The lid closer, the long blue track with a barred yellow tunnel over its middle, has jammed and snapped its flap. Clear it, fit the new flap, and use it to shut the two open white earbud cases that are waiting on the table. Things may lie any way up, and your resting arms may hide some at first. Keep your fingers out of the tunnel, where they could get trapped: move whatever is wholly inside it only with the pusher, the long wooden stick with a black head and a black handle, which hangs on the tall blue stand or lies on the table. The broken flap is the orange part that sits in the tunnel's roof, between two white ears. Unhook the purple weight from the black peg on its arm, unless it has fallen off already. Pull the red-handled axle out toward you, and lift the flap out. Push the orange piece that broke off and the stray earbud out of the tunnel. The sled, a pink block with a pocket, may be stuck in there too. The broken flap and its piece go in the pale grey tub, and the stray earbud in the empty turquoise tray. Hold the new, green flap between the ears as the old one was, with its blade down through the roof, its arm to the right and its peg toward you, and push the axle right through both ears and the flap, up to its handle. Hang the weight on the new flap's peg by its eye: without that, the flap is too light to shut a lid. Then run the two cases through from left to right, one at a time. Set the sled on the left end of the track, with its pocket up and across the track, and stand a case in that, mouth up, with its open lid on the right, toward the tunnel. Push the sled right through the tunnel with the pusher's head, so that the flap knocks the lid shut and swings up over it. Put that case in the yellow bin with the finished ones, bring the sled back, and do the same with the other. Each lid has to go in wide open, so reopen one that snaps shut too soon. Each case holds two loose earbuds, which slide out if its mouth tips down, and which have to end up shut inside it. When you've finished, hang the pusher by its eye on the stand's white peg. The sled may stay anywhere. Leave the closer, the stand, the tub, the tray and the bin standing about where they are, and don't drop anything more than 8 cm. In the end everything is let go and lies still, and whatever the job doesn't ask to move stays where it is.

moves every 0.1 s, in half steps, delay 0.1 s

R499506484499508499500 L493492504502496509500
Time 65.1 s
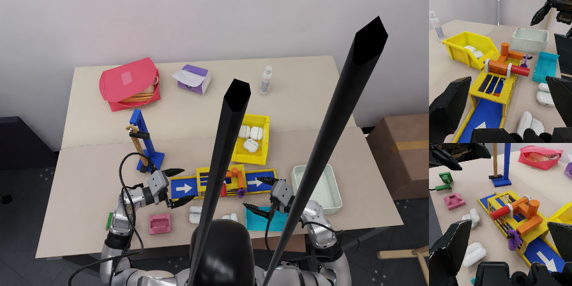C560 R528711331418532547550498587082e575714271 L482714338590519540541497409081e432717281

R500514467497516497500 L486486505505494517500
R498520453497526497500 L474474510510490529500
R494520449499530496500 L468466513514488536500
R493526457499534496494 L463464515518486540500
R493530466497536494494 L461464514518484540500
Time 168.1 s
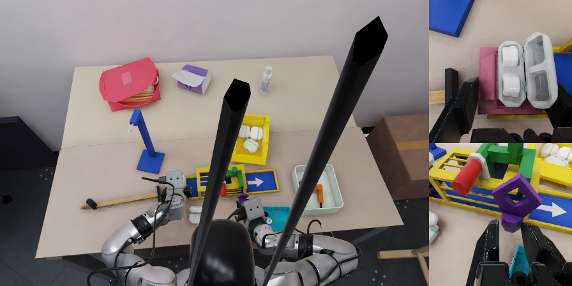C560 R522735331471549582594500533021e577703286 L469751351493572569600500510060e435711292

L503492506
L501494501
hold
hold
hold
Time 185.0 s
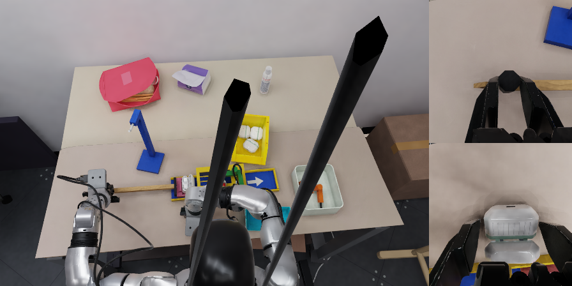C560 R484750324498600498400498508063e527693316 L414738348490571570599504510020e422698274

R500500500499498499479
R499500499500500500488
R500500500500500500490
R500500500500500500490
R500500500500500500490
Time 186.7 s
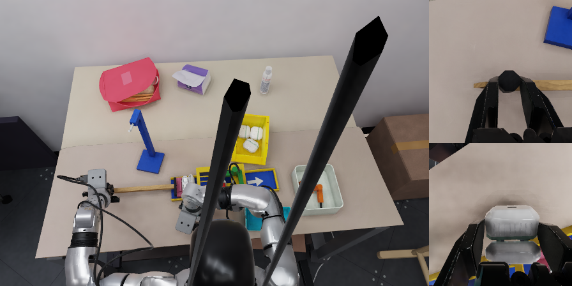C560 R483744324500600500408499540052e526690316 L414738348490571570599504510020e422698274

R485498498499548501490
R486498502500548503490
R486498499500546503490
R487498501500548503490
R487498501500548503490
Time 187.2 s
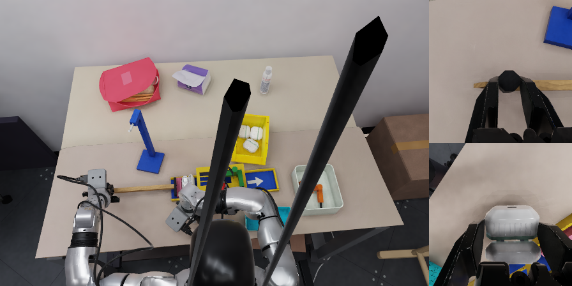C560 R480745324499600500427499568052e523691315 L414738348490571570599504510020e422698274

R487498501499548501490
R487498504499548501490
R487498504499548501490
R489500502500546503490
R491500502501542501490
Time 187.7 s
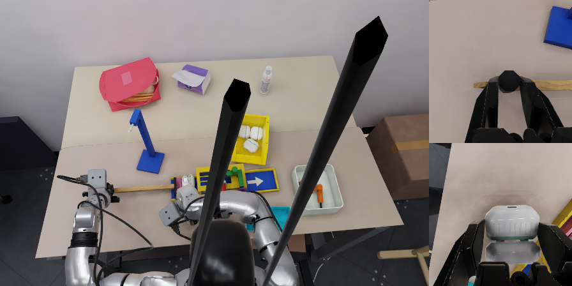C560 R478745325499600500454499589052e519693313 L414738348490571570599504510020e422698274

R494506503500528500490
R496512501500514500490
R497516500499506501490
R497516500
R497514500501502501490
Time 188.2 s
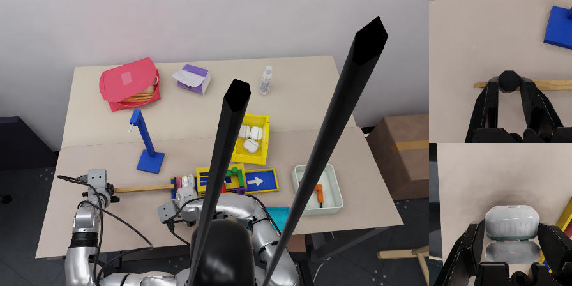C560 R477747325499600500469500595052e517696312 L414738348490571570599504510020e422698274

R496512501
R497510500
R497506500
hold
hold
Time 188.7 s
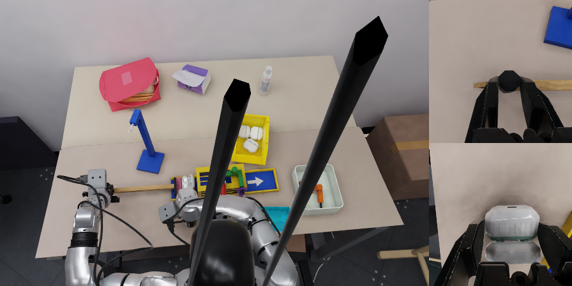C560 R477750325499600500471500596052e516698312 L414738348490571570599504510020e422698274

hold
hold
hold
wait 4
R500500500500500500520
R500500500500500500520
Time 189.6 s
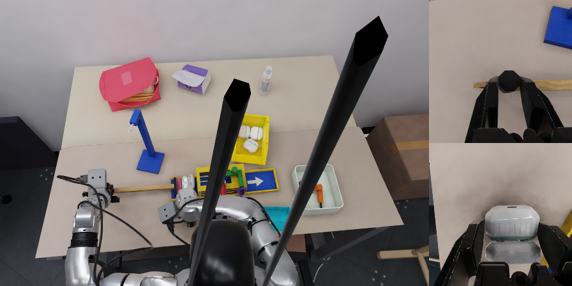C560 R477750325499600500471499596055e516698311 L414738348490571570599504510020e422698274

R500500500500500500514
hold
hold
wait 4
R501474499
R504446499
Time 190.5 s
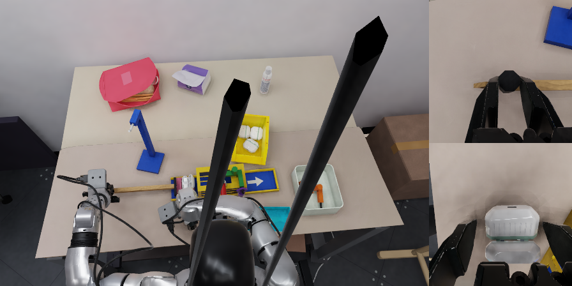C560 R477749325498600501470499595071e517696312 L414738348490571570599504510020e422698274

R509424498497502503500
R514418495494506505500
R512438492493506507500
R524442497490508512500
R538444503488512519500
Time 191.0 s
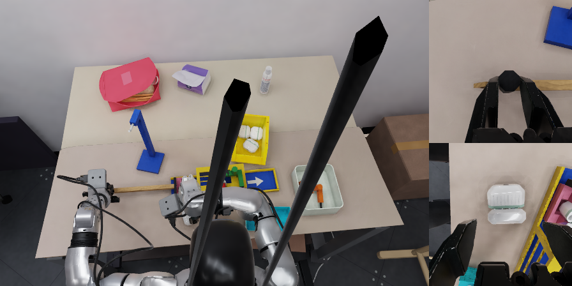C560 R480735326496600500472498596071e524688315 L414738348490571570599504510020e422698274

R549434509488514522500
R552442504489512524500 L494500500
R556448505492512524500 L490502498
R561452507493512525500 L487502498499500499490
R540464502495508518500 L490504498
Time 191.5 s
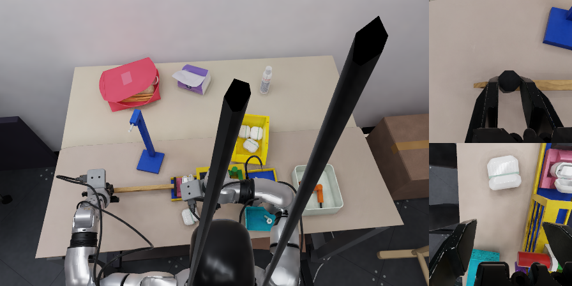C560 R494725330482598497484500599071e539685317 L414738348492571570600502510020e422698274

R541470503498508518500 L492508497
R552476506498510518500 L497512497499498501490
R572474516501516521500 L499514499498498504490
R545478507501508518500 L501514499
R544482509504510519494 L510514499
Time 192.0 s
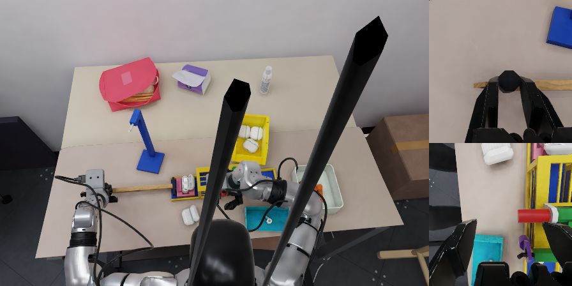C560 R509720333469595500496499600071e557686311 L413739348490571569599504510020e422698274

R553486511505516520494 L516512499
R569488515505522520500 L520512501
R566490518508524523494 L531512498
R566494521509528524495 L541510500
R545492516509522519500 L538506500
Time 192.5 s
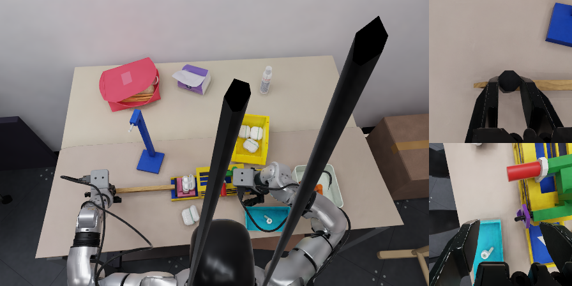C560 R523721335460591506511498599062e569689302 L416740348488571569599506511020e422700274

R539490519512524519495 L544506500
R543496520511530520495 L548504502
R552502520509540522493 L561506504
R543496523512542522500 L562506502
R534496523512544519495e520494457 L562506502
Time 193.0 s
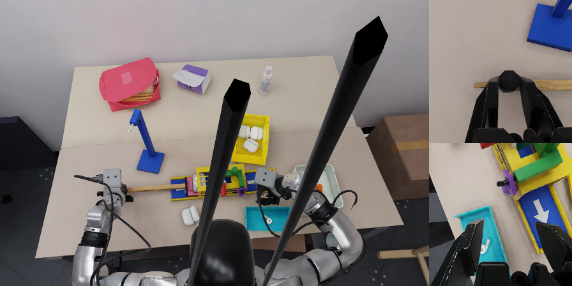C560 R535725337453586520534497594054e577692291 L425740349488571569599506511019e423703276

R530496521512544516500e516494461 L565506503
R523496519511544517495 L573506503
R519500518509544516500 L581508502
R516494518511546515495 L583508502
R512496516508546514500 L583508502
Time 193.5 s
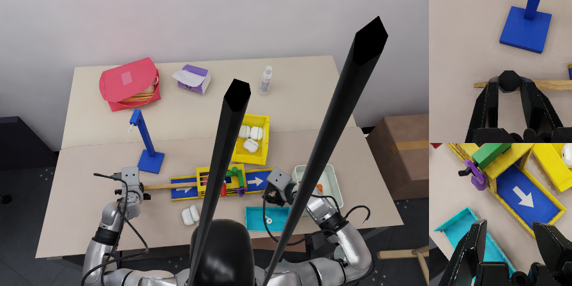C560 R542728339455579541564496577047e580693283 L438740350487570570599506512019e427709280

R508498512507546513500 L589508502499504496490e540542534
R505498512505546512500 L586508502e545542534
R504500507504546510500 L589508502497506497490
R503502506504546510500 L585504503
R501502501502536509500 L589506502
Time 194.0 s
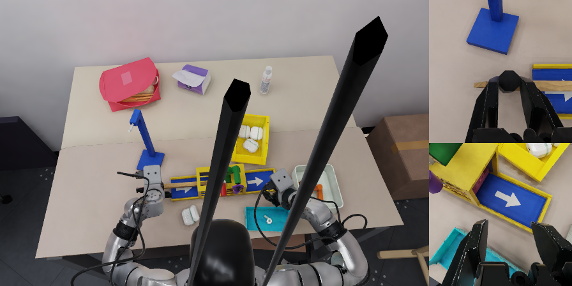C560 R543730341469573560589499546045e579700280 L455740352487570570599506512019e436717288

R499498501501528507500 L588508501
R499498501501524504500 L588506501
R497498500501522504500 L588506501
R497500500501520504500 L583506502
R496502498500518506500 L578506502
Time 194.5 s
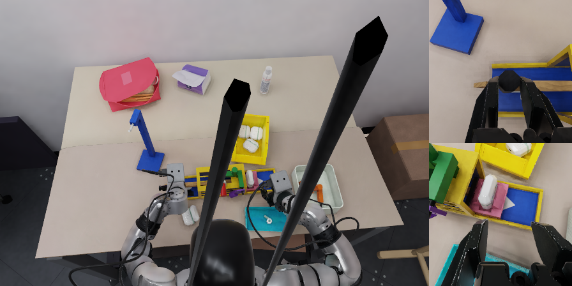C560 R543731342479571567595501530045e578705280 L471740353489571570599505511019e445720294

R494502497500518506500 L552504501
R494502497500518506500 L531504498
R494502497498516504500e487524504 L490502495
R494502497498514504500e487524504 L466502493
R496502498499510501500 L442500491
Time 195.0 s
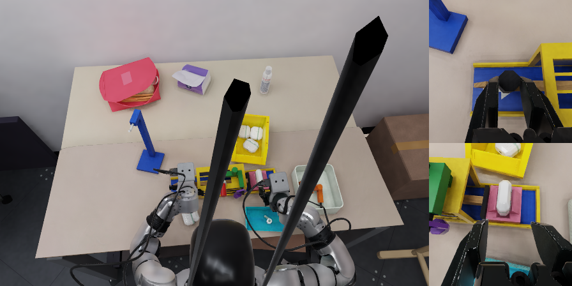C560 R542732342486570570599504516045e576709280 L475741354489571569599505511019e448720296

R501498499500510500500 L435500489
R497498497501508501500 L434498490
R496502496500506503500 L434498490
R496502496500506503500 L434498490
R497504497497506503500 L432500492
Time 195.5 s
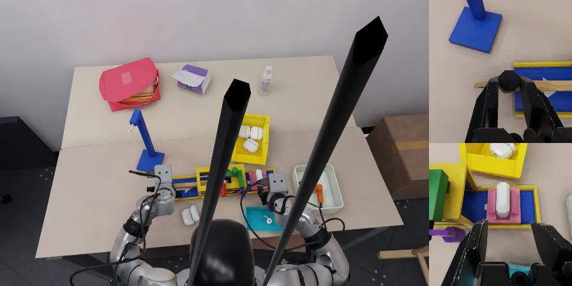C560 R542731342491569571600504509045e574712281 L458741352488571569599506511020e437717289

R496502496 L432498494e472488466
R496502496 L429498494e474488469
R499502496 L427498494
R497500497 L421498494
R499500496e496510498 L425500496
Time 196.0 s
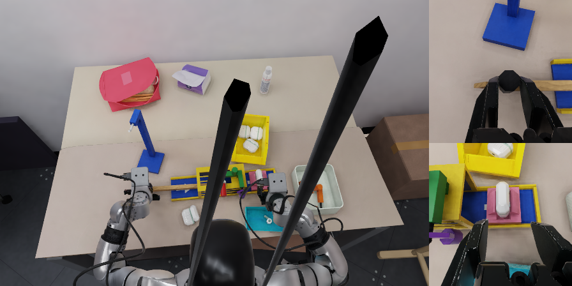C560 R542732342492570571600504507045e574713281 L442740350490572569599505510019e429713281

Re493510498 L425500496
L425492496502500496490
L422482495
L428474496502498493490
L434468496502498493490
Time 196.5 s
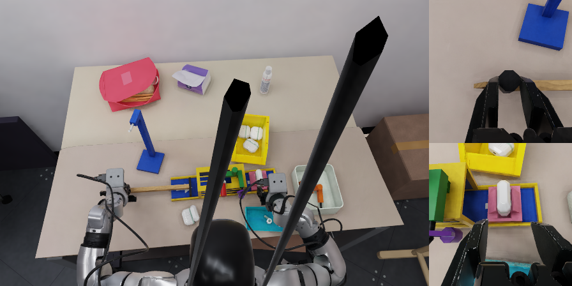C560 R541732342492570571600505507045e573714281 L425738348491572569599503509019e424705276

L441474489502496493490
L441480483502492496490
L436496478502490496490
L429504476502488496490
L437508479502490496490
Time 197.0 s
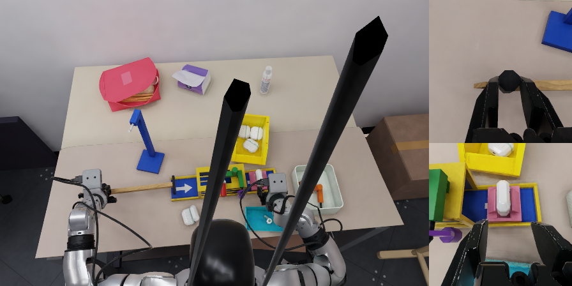C560 R542732342492570571600505507045e573714281 L412735345491572569599499514019e421698273

L448516485503490497490
L458522487501492499490
L462526486501494499490
Re493510501 L474526486
Re493510501 L485528489
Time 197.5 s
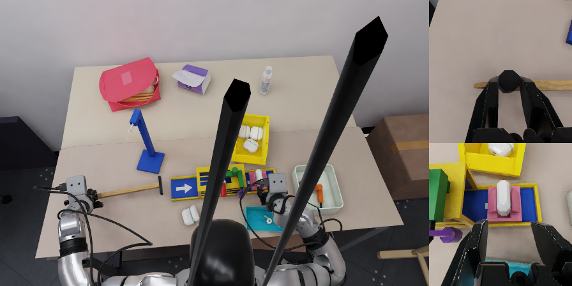C560 R541732342492570571600505507045e573714281 L402737342488571570598497519019e421698271

L492528494
R504500502 L495530494497498500490
L495528494
L496526496
L497522497
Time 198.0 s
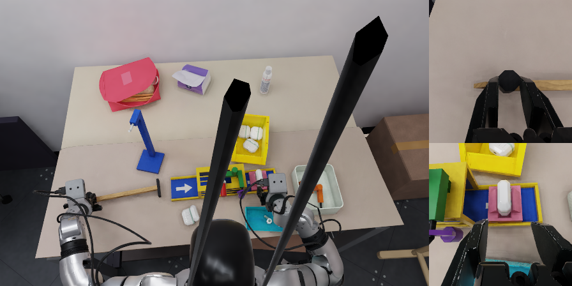C560 R541732342491570571600505507045e572715281 L400741341488571569598497520019e421700271

L499520496
L500518497
L500514497
L500514494
L502510496
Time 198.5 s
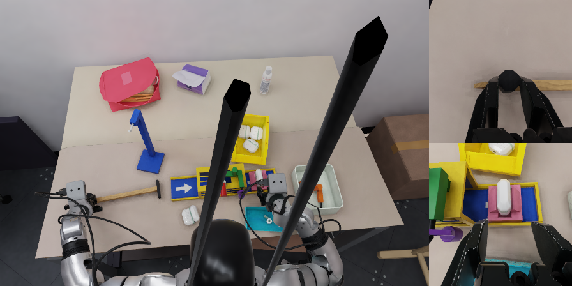C560 R541732342491570570600505507045e572715281 L400743341488571569598497520019e422701271

L502508496
L502508496
L502508496
L501506499
L501504499
L500504500
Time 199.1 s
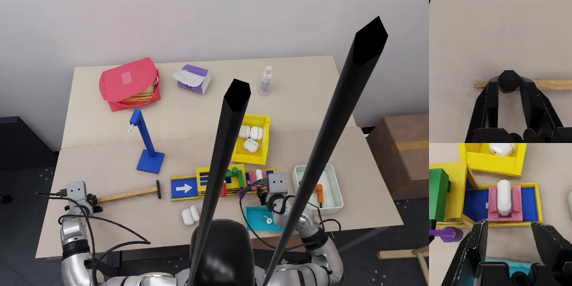C560 R541732342491570571600505507045e572715281 L400744341488571569598497520019e422701271

hold
hold
hold
hold
R497514514 L500502500499498499520
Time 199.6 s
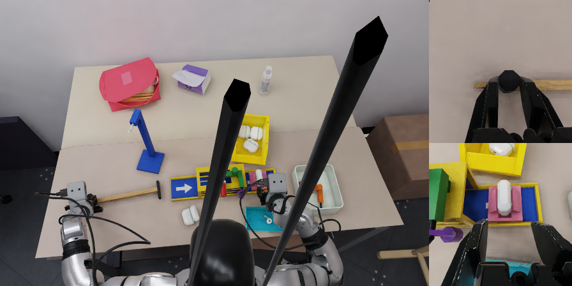C560 R541732342491570571600505507045e572715282 L400744341488571569598497520019e422701271

R495526527501500499500 L500502497499498499520
R493538537 L500500497500500500514
R496542537
R497538532 L503470497
R499534528 L503446492
